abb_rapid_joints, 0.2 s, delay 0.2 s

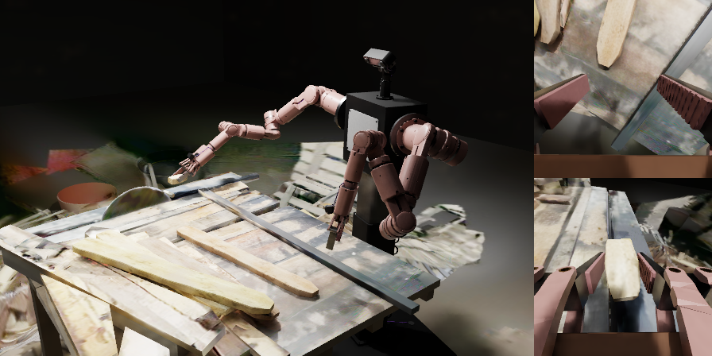R joints -74 48 95 -84 53 47 -11, 691 -451 93, 83 16 -54, 25 -96 10, 42. L joints -120 -65 101 -139 -50 137 -20, 385 440 141, 24 0 -97, -66 -73 -17, 81. Camera 1027 1613 838, -32 -88 -34, -94 34 0
T_ROB_R: MoveAbsJ [-73.6,47.5,94.9,-84.1,53.0,46.7,-10.5], vmax, fine, tool0;
T_ROB_R: g_MoveTo 42.4;
T_ROB_L: MoveAbsJ [-119.7,-65.2,101.3,-139.4,-49.9,136.7,-19.7], vmax, fine, tool0;
T_ROB_L: g_MoveTo 81.3;

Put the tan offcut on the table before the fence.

T_ROB_R: MoveAbsJ [-89.0,44.6,98.3,-107.6,59.8,48.6,-10.1], vmax, fine, tool0;
T_ROB_R: g_MoveTo 0.0;
